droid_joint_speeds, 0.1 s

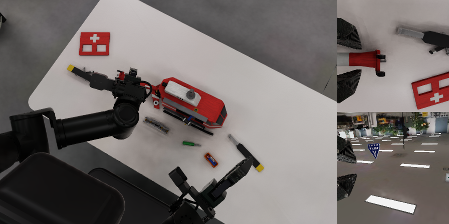R joints 12 -26 45 -102 42 59 -68, 373 -268 276, 87 -31 39, -38 8 92, 21. L joints -25 11 -53 -68 114 -62 53, 480 220 23, 38 35 -86, 88 17 45, 38. Camera 168 -121 1179, 23 13 -97, 49 -87 0

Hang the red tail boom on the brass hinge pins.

[0.00, 0.00, 0.00, 0.00, 0.00, 0.00, 0.00, 0.77, 0.00, 0.00, 0.00, 0.00, 0.00, 0.00, 0.00, 0.65]
